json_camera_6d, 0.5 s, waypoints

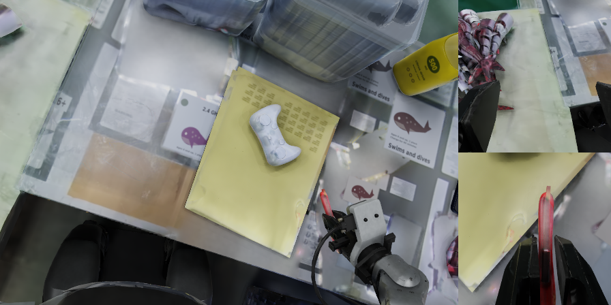R 181 114 706, -38 -45 81, 92 -27 28, 14. L -359 12 430, 26 -58 77, 86 50 9, 80. Camera 704, 24 -15 -96
{"right": {"position": [0.181, 0.114, 0.706], "rotation": [-0.096, -0.850, -0.519, 0.920, -0.275, 0.280], "gripper": 0.014}, "left": {"position": [-0.359, 0.012, 0.430], "rotation": [0.439, -0.641, -0.630, 0.859, 0.504, 0.086], "gripper": 0.080}}

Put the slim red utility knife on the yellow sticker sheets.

{"right": {"position": [0.077, 0.071, 0.693], "rotation": [-0.347, -0.707, -0.616, 0.736, -0.613, 0.288], "gripper": 0.000}, "left": {"position": [-0.359, 0.012, 0.430], "rotation": [0.440, -0.640, -0.630, 0.859, 0.505, 0.087], "gripper": 0.080}}
